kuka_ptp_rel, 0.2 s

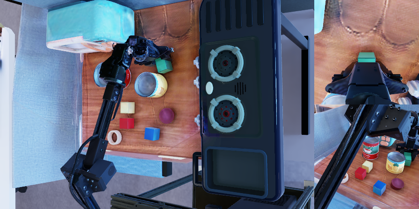R joints -5 51 -36 2 73 -24, 471 -35 19, 1 1 -100, 31 -95 -1, 30. Camera 364 -489 755, -2 53 -85, 3 -85 -53

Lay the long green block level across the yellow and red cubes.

PTP_REL {A1 -1.07, A2 1.61, A3 -8.07, A4 0.20, A5 7.17, A6 -0.72}
GRIP(22.4)
